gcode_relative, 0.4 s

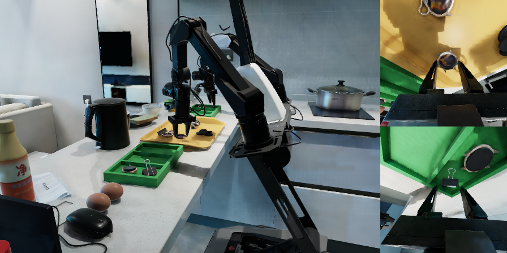R 356 -452 57, -15 -13 -98, 65 -76 1, 50. L 293 147 37, 8 -8 -99, -61 -79 2, 44. Camera -152 1132 389, 37 -89 -28, -92 -38 0

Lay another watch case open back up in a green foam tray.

T1 G91 G1 X0.0 Y0.0 Z0.0 A0.0 B0.0 C0.0 S48.9
T2 G91 G1 X-0.1 Y0.2 Z5.2 A0.1 B0.1 C0.0 S33.6
